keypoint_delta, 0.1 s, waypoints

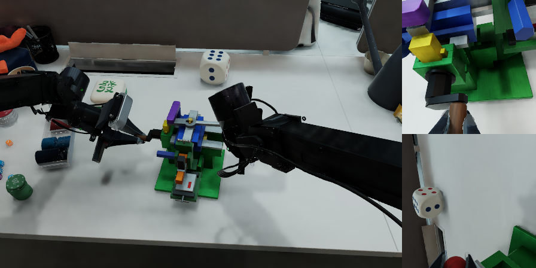R 91 474 465, 12 61 79, -8 80 -60, 19. L -140 523 473, 86 51 0, -16 26 -95, 14. Camera 616, 0 73 68, 100 0 0

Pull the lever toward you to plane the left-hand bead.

R486500481524517482523487505 L500499499502498515498506489
